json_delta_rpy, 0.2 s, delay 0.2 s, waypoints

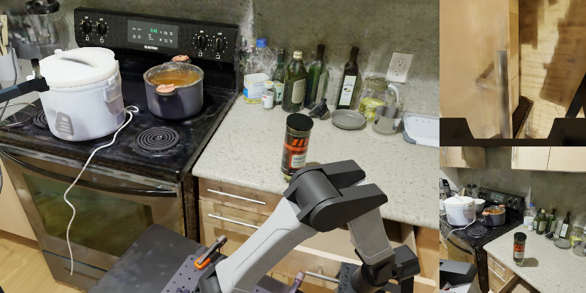R 306 -204 369, 39 10 -91, -90 -14 -40, 32. Camera -316 -201 1189, 71 40 -58, 49 -87 0

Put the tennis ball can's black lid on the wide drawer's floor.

{"arm": {"position": {"x": -4.1, "y": -5.3, "z": 29.4}, "rotation": {"roll": -0.8, "pitch": -2.2, "yaw": 0.4}}}
